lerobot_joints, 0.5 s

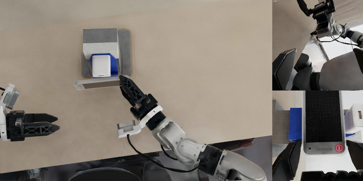R joints -27 -49 58 -22 -45 23 -17, 307 -17 112, 80 60 1, -1 0 100, 65. L joints -28 75 -14 5 -78 71 -70, 212 140 149, 4 -97 -25, -38 -25 89, 80. Camera 81 -36 935, 24 -1 -97, -6 -100 0
{"right_j1.pos": -27.2, "right_j2.pos": -48.7, "right_j3.pos": 58.2, "right_j4.pos": -21.5, "right_j5.pos": -45.1, "right_j6.pos": 22.5, "right_j7.pos": -16.5, "right_grip.pos": 81, "left_j1.pos": -28.5, "left_j2.pos": 74.9, "left_j3.pos": -14.2, "left_j4.pos": 5.4, "left_j5.pos": -77.8, "left_j6.pos": 70.5, "left_j7.pos": -70.1, "left_grip.pos": 100}

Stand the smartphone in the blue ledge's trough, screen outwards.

{"right_j1.pos": -28.6, "right_j2.pos": -46.7, "right_j3.pos": 57.5, "right_j4.pos": -19.3, "right_j5.pos": -43.3, "right_j6.pos": 23.9, "right_j7.pos": -14.6, "right_grip.pos": 30, "left_j1.pos": -28.4, "left_j2.pos": 75.0, "left_j3.pos": -14.2, "left_j4.pos": 5.4, "left_j5.pos": -77.8, "left_j6.pos": 70.5, "left_j7.pos": -70.1, "left_grip.pos": 100}
